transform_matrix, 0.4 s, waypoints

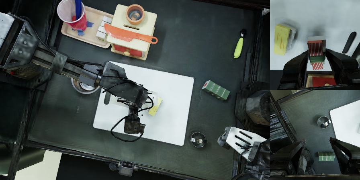R -152 -285 176, -18 7 -98, 33 94 1, 59. L -56 23 50, 1 2 -100, -15 99 2, 37. Camera -107 12 704, 12 2 -99, 19 -98 0
right matrix: -0.928 0.328 -0.178 -0.152 0.320 0.945 0.069 -0.285 0.191 0.007 -0.982 0.176; gripper: 0.059
left matrix: -0.989 -0.146 0.007 -0.056 -0.145 0.989 0.022 0.023 -0.010 0.021 -1.000 0.050; gripper: 0.037

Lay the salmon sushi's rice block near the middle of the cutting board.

right matrix: -0.929 0.327 -0.173 -0.154 0.322 0.945 0.056 -0.285 0.182 -0.003 -0.983 0.174; gripper: 0.060
left matrix: -0.990 -0.142 0.004 -0.056 -0.142 0.990 -0.002 0.018 -0.004 -0.003 -1.000 0.058; gripper: 0.000
